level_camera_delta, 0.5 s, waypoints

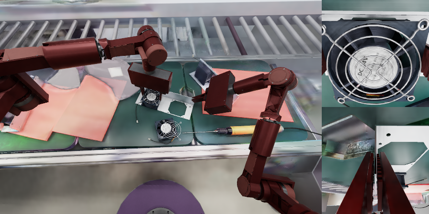R 157 532 328, -61 76 21, -33 0 -95, 2. L -39 542 358, 0 100 0, 95 0 -32, 80. Base. Head 0 62. Camera 584, 0 88 48, 100 0 0

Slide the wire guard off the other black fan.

R500500500500500500498 L501500501501501500512 B500500500 E500500
